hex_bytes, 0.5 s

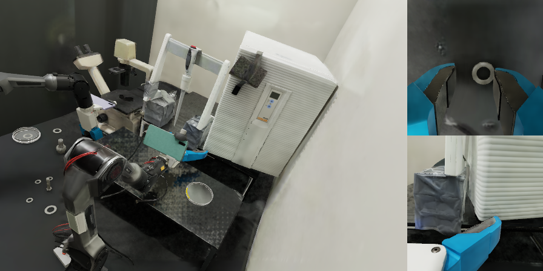R 97 569 786, 44 6 89, 90 -1 -44, 157. L -318 745 858, 11 97 20, 90 -1 -43, 44. Camera 782, 15 54 83, 96 -27 0

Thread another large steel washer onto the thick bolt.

8008008008008008000007D885B8608167F8817B86
